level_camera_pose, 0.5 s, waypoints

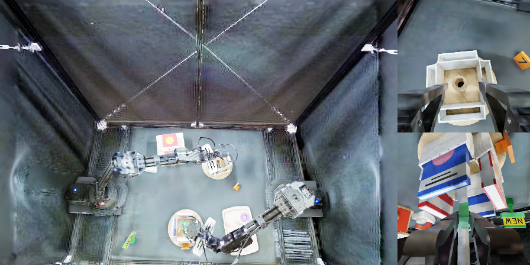R -6 1094 53, -59 75 30, -47 -2 -88, 12. L 122 1154 399, 53 83 19, 27 5 -96, 45. Camera 1256, 2 90 44, 100 -2 0
R498774263441575530453498412012 L531789350553583519527505404045

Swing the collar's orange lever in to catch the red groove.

R499775263442576530452499412000 L532791353553582520534500406046
